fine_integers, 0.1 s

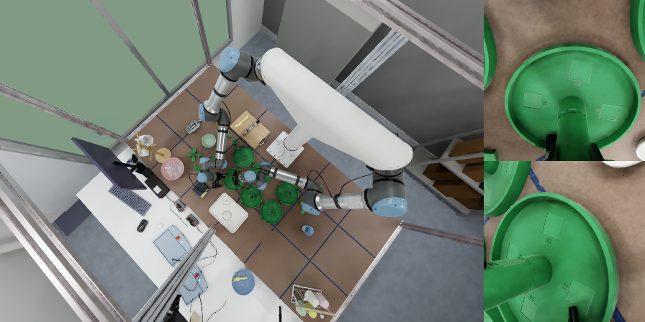R 561 -237 20, -44 31 -84, 68 -49 -54, 0. L 535 -166 91, 31 -33 -89, 70 71 -2, 41. Camera 554 -51 1503, -13 -12 -98, -67 74 0
56085,-23713,1955,-23240,-11946,3492,10,53499,-16562,9086,10265,25039,-2663,4131

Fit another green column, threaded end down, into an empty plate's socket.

55946,-23703,1758,-23260,-11945,3564,1,53250,-16544,8844,10292,25083,-2648,669
